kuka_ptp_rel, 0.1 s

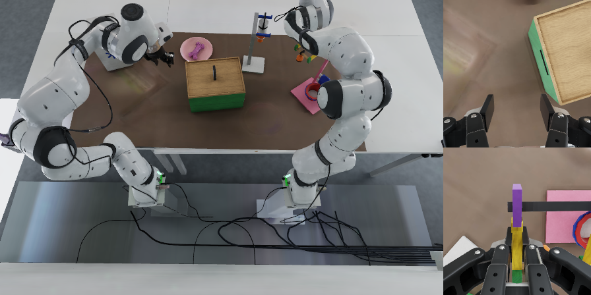R joints 3 5 3 -102 -17 115 68, 630 -401 253, 15 -24 -96, -82 -58 2, 13. L joints -57 -38 27 -133 22 112 -25, 426 280 315, 23 -5 -97, -18 -98 0, 58. Camera -310 20 1193, 36 -1 -93, 1 -100 1

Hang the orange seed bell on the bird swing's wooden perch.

R: PTP_REL {A1 0.00, A2 -0.03, A3 -0.02, A4 -0.10, A5 0.00, A6 0.08, A7 0.00}
R: GRIP(0.3)
L: GRIP(57.6)
